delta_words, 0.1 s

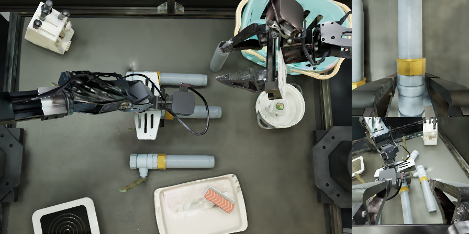R 98 489 175, -87 48 5, 17 21 96, 58. L -26 702 121, 33 95 1, -1 2 -100, 37. Camera 734, 2 99 15, 100 -2 0

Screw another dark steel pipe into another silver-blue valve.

R left 3 down 1 near 2 tipaway 6 ccw 4 open 1 L left 3 down 14 near 4 tipaway 1 cw 1 tipleft 1 close 37
